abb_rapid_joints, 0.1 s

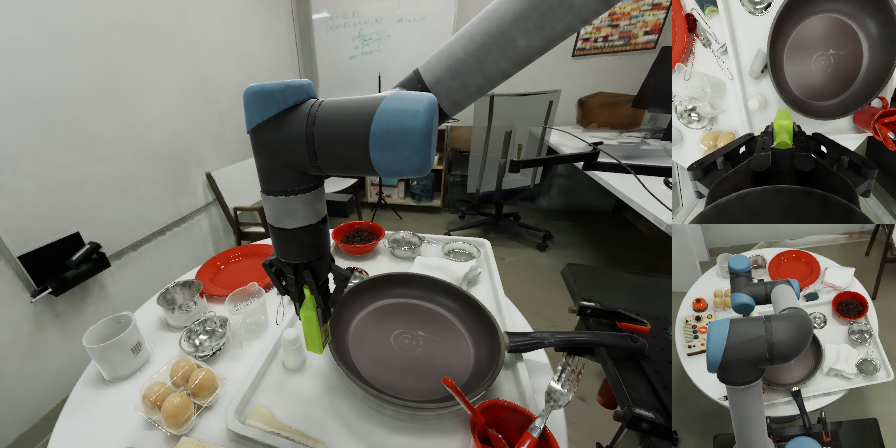R joints -183 -65 100 -125 -90 91, 606 99 175, -1 0 -100, -100 8 1, 25. Camera 443 386 473, 33 -83 -44, -94 -33 -8
MoveAbsJ [-183.3,-64.7,100.1,-125.0,-90.1,91.1], vmax, fine, tool0;
g_MoveTo 24.9;

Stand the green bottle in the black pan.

MoveAbsJ [-183.3,-65.1,100.1,-124.8,-90.1,91.1], vmax, fine, tool0;
g_MoveTo 0.0;
